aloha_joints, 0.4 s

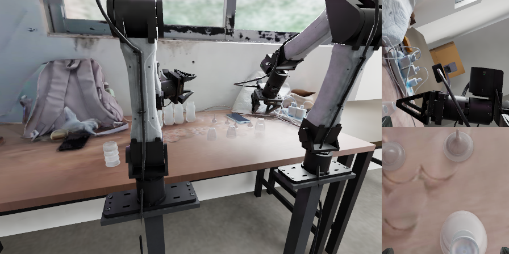R joints -6 79 51 -35 -4 4, 325 -254 109, 46 1 -89, -14 -99 -9, 61. L joints -6 92 31 71 60 -79, 340 49 231, 40 -91 9, -34 -6 94, 61. Camera -369 230 324, 91 -23 -34, -24 -97 0
[-0.105, 1.613, 0.540, 1.244, 1.047, -1.378, 0.62, -0.106, 1.385, 0.894, -0.606, -0.062, 0.075, 0.62]

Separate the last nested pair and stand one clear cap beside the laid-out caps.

[-0.105, 1.613, 0.540, 1.244, 1.047, -1.378, 0.63, -0.101, 1.502, 0.763, -0.364, -0.004, 0.000, 0.63]
